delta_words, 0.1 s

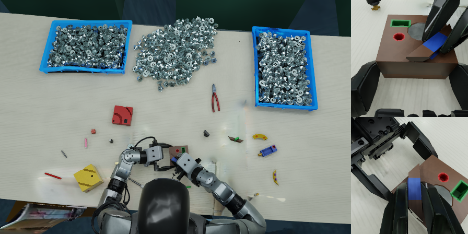R 10 1112 193, -67 54 52, 64 5 77, 13. L -7 1141 212, 91 41 9, 9 1 -100, 72. Camera 1158, 1 95 31, 100 -1 0

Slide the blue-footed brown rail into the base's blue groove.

R up 3 away 2 tipaway 1 close 13 L right 2 near 2 cw 1 close 41
